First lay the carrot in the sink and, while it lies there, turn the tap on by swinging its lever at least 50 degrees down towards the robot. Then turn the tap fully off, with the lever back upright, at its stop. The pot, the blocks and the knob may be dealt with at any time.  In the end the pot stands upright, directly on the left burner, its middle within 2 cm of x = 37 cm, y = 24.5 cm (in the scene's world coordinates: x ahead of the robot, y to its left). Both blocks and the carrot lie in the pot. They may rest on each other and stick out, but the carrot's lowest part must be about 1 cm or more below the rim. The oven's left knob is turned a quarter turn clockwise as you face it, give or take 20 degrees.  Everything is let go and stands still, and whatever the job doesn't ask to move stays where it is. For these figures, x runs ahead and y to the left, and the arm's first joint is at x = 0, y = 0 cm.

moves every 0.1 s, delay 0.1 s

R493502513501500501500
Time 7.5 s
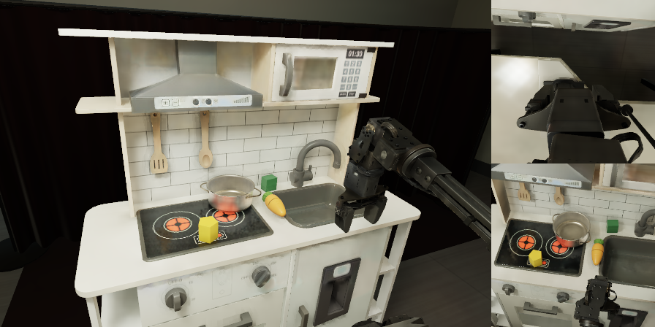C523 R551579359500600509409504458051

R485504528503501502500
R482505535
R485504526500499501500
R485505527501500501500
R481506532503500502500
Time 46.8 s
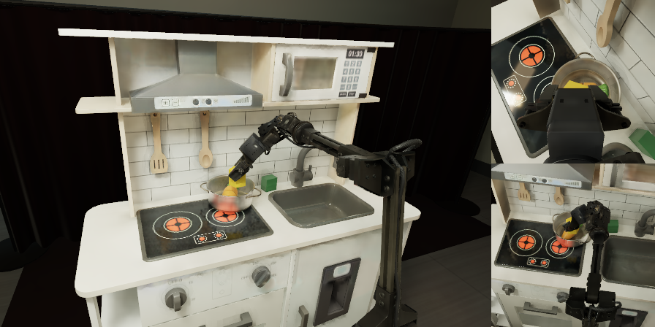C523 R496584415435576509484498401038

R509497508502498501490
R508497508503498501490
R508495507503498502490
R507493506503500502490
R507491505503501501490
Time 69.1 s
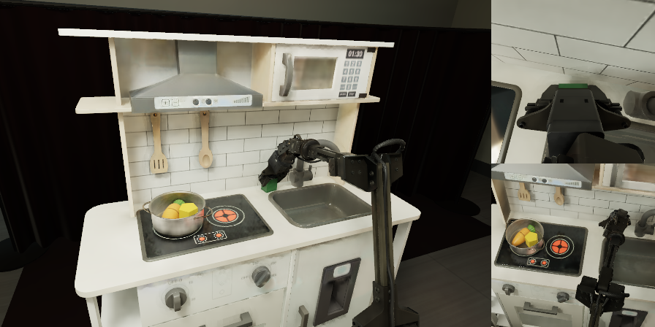C523 R521601442469583547416500446036

R473468474503488501490
R467474472503487501490
R465477472502487501490
R464478472502487502490
R464479472502487502490
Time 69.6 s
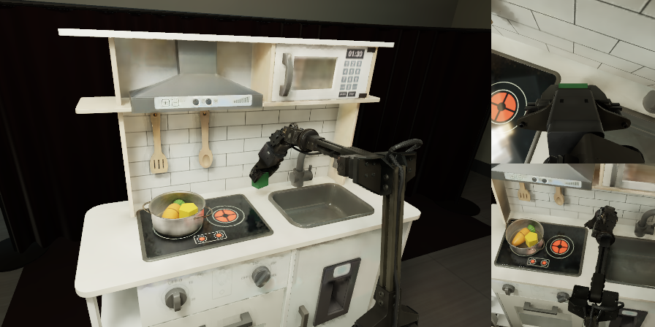C523 R512592430462583541426500432036

R475485481502491501490
R474485482502491501490
R469485478501490501490
R463483473501488502490
R473486481502491502490
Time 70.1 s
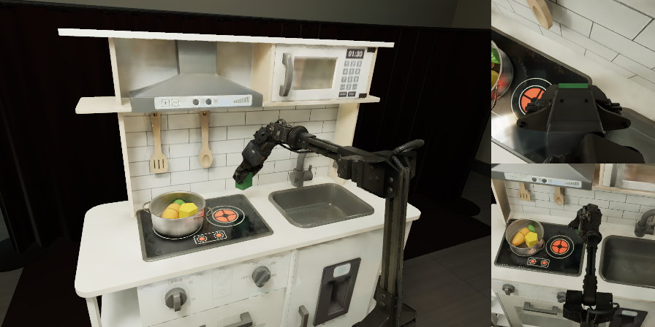C523 R500589421457584534437500422036

R473486481502491502490
R468484478502489502490
R462482474502487502490
R472486481502491502490
R472488482502491502490
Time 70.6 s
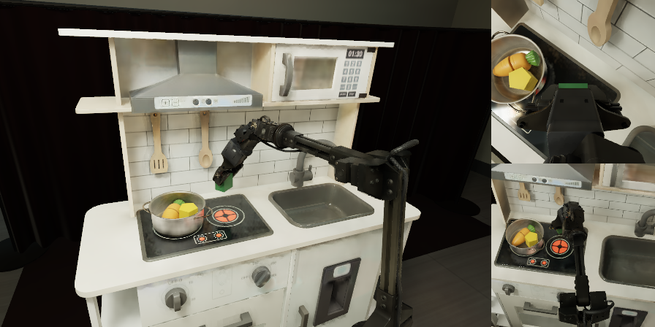C523 R489586412452583528449500414036

R467488479501489502490
R461486474501487502490
R472492481501491501490
R472493482501491501490
R467493480501490501490
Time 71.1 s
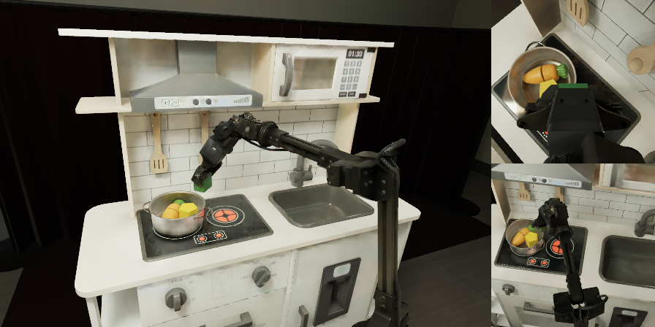C523 R477583405448583522461500408036

R464493478501489501490
R471495480500491501490
R476498486501492501490
R479500490501492501490
R479501491500493501490
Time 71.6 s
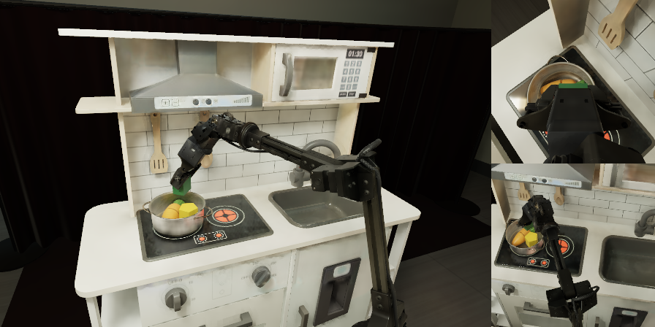C523 R466583400446583516473501404036

R482500491500494501490
R484499492500495502490
R486498492500496502490
R487497492501496501490
R487496492501495501490
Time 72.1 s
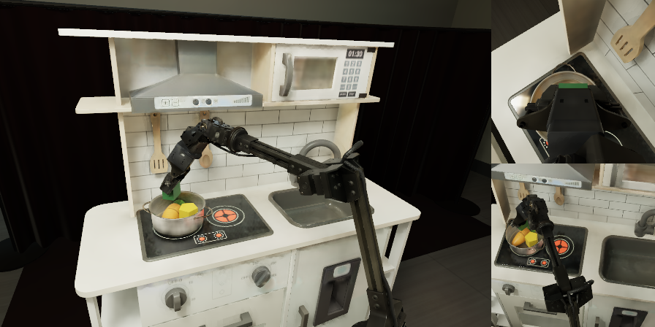C523 R461585399445583512479500402036

R487497492501495501490
R489497492501497502490
R491495493500497502490
R493493493
R494493494
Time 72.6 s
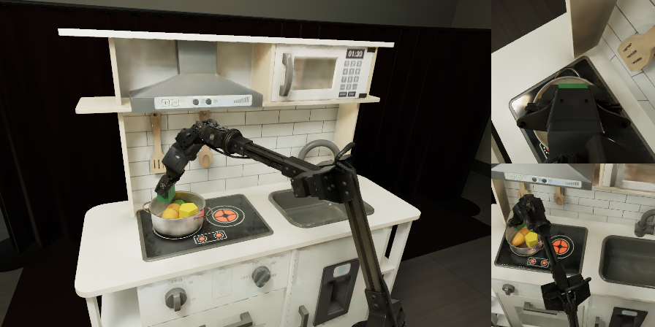C523 R458586398445583510482500402036

R495493494
R495493494
R494494494
R496495495
R497496497
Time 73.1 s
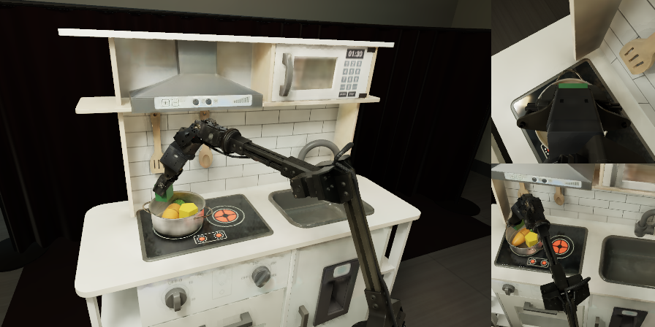C523 R457585397444582509483500401036

R499498499
hold
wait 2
R499509500
R499518500
R499514500
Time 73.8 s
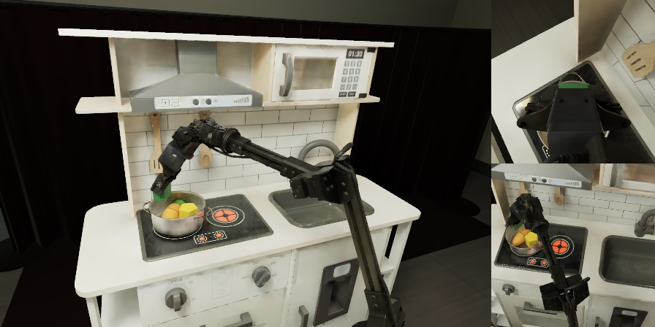C523 R456586397443582509484500401036

R498512500
R496512501
R497515500
R499515500
R500513500
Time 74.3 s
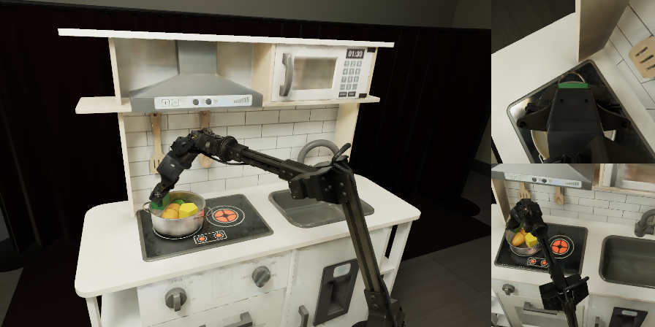C523 R455591397443582509484500401036

R500508500
R500508500
R501510500
R501512500
R501512500
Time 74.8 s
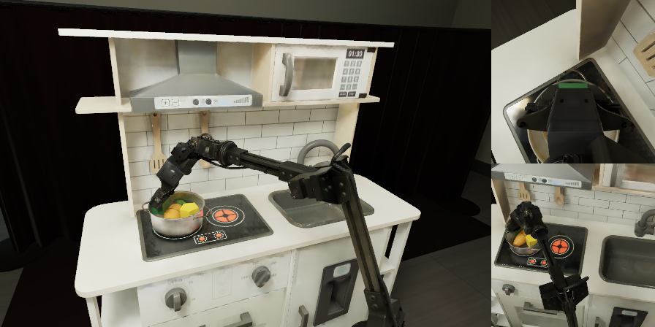C523 R455593397443581509485500401036

R501508501500501499514
R501505500500501499507
R501505500
R501505501
R501504501
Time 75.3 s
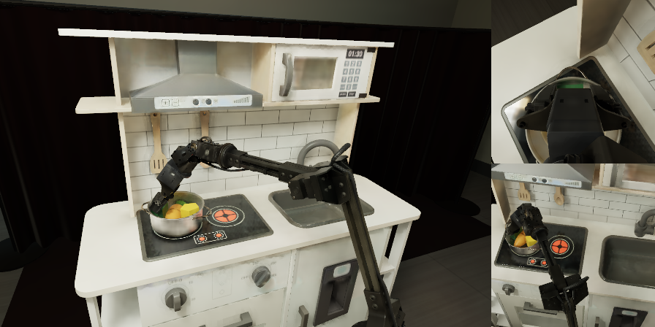C523 R455595397443581509485500401043

R501504501
R501504500
R501503500
hold
hold
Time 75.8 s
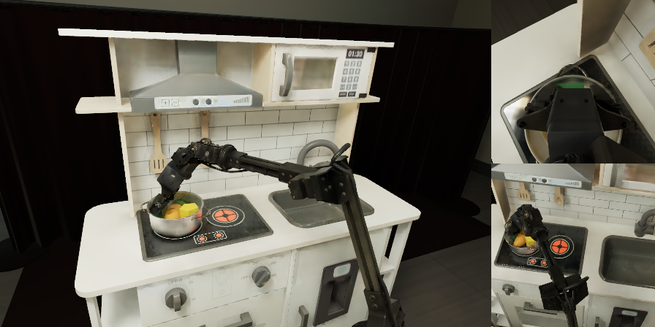C523 R455596397443582509484500401043

hold
R502482504
R505465508
R507470500506496496500
R509483492512492492500
R510490485513491490500
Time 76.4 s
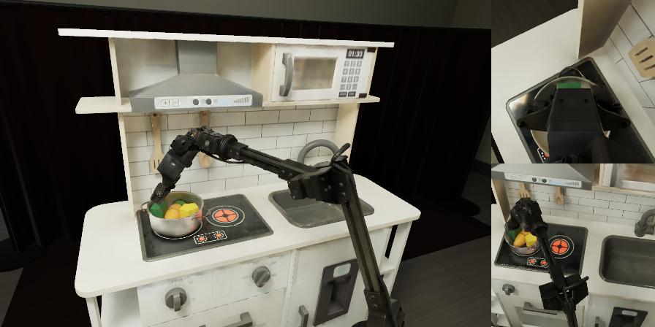C523 R457589397447584511488505401043

R507489478514489491500
R506494475514488490500
R507495476514489490500
R507497477513489490488
R506498477513488490488
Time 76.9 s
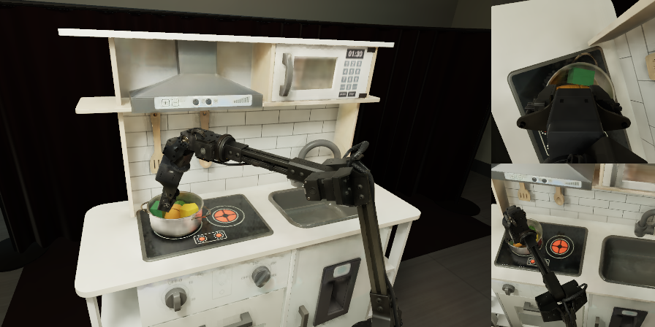C523 R461589389462589524508529405041

R506499478513488490493
R506500478514489491500
R506500478514489491500
R505501477513488491500
R505502479513488491500
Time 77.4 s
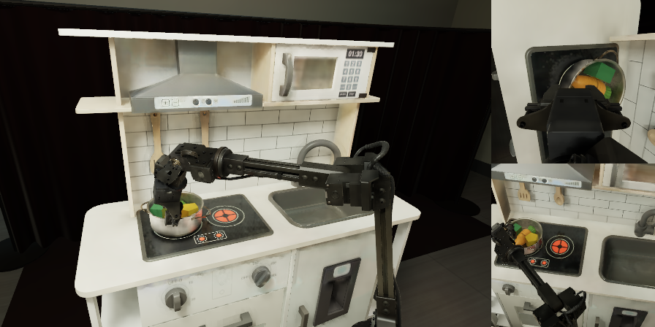C523 R465591380474588539533546417032

R505502479513489491500
R505503479513489491500
R505504479513489491500
R505505479513489491500
R505506480513489490500
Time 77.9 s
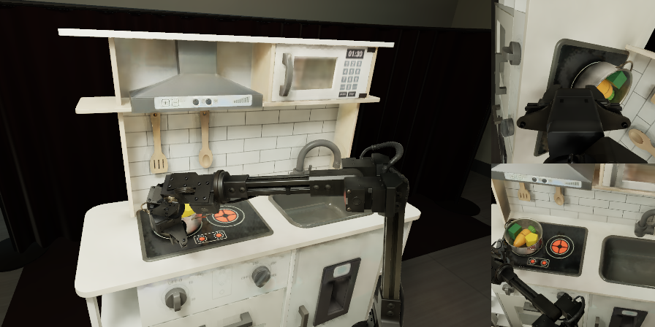C523 R468595371482581555557554438032

R505507480513490490500
R505507480513490491500
R506508481513489490500
R506508482513490489500
R506508483513490490500
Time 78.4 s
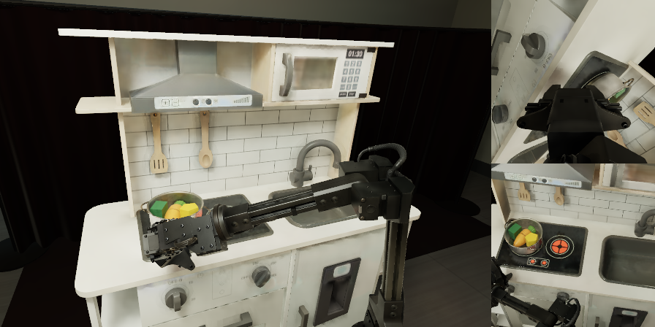C523 R470600363483570570576554464032

R505511483513490490500
R505512483514490489500
R505514483514490489500
R505515484513490489500
R504515485514490488500
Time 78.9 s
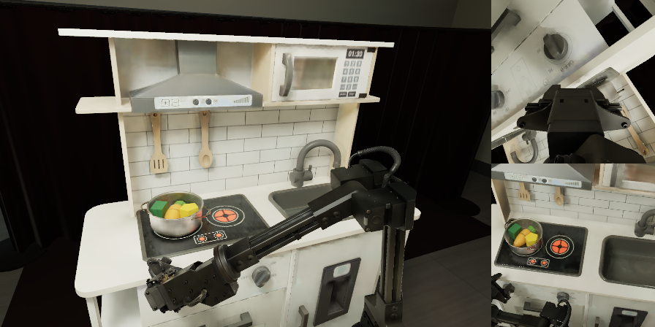C523 R473605356481555581589545490032

R504516487514490489500
R504518488514490489500
R503519490514490489500
R502519492514490489500
R502512496508494493500
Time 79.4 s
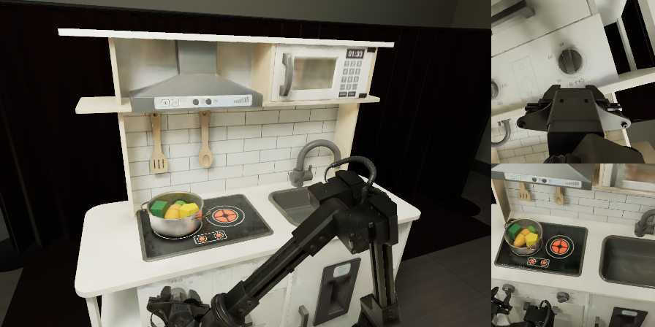C523 R474614350475538589595526516032

R501511499507495494500
R499510501509494494500
R500513500509495493500
R501508500505498496500
R500505501505497497500
